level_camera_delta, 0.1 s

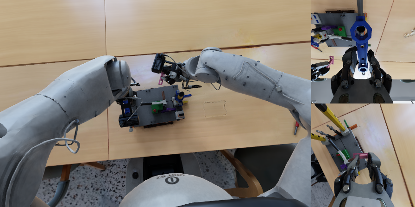R 36 691 275, -59 79 17, 27 0 96, 23. L -121 657 147, 1 100 -7, -98 0 -17, 28. Camera 909, 0 98 21, 100 0 0

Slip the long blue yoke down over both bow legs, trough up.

R500500500500500500477 L502505499500502500472
